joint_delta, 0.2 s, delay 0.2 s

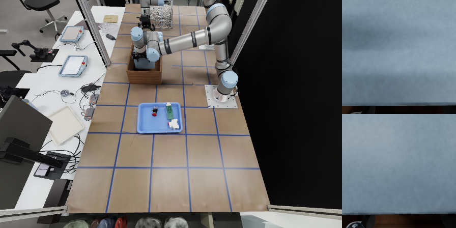R joints 89 -66 83 -108 -71 -92, 653 -169 182, -1 32 -95, 100 0 -1, 88. L joints -89 -114 -84 -72 72 91, 653 171 182, 0 -32 -95, -100 -1 0, 88. Camera 468 1133 999, -4 -50 -86, -100 0 4

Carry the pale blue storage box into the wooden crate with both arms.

R503517531450505501500 L500482468549497500500
